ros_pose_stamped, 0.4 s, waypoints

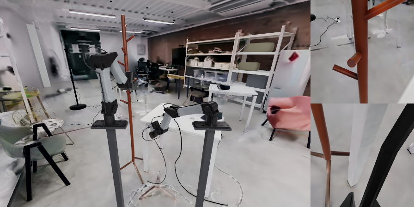R 440 80 648, 68 40 -61, 59 -79 15, 11. L 398 266 1154, 94 26 -23, 26 -97 -1, 98. Camera -741 4 1407, 94 3 -34, 3 -100 0
right_pose: {position: {x: 0.4405, y: 0.0805, z: 0.6480}, orientation: {x: -0.840, y: -0.314, z: -0.436, w: 0.076}}
right_gripper: {position: 0.0105}
left_pose: {position: {x: 0.3978, y: 0.2662, z: 1.1540}, orientation: {x: -0.779, y: -0.100, z: -0.613, w: 0.085}}
left_gripper: {position: 0.0982}

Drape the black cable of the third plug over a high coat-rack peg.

right_pose: {position: {x: 0.4411, y: 0.0811, z: 0.6491}, orientation: {x: -0.839, y: -0.314, z: -0.438, w: 0.076}}
right_gripper: {position: 0.0000}
left_pose: {position: {x: 0.3978, y: 0.2659, z: 1.1540}, orientation: {x: -0.779, y: -0.100, z: -0.613, w: 0.085}}
